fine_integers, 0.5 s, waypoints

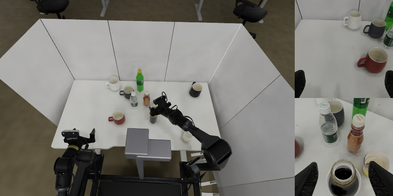R 328 -61 231, 62 48 -62, 61 -79 -1, 66. L 111 319 274, 87 5 -49, 7 -100 3, 100. Camera -172 -34 1083, 55 3 -84, 7 -100 2
32758,-6075,23075,-24625,-8369,-11802,6582,11142,31855,27382,-27026,-1138,-15744,9980

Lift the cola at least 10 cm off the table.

33508,-5524,22370,-24594,-8343,-11858,6466,11144,31853,27382,-27027,-1137,-15743,9980
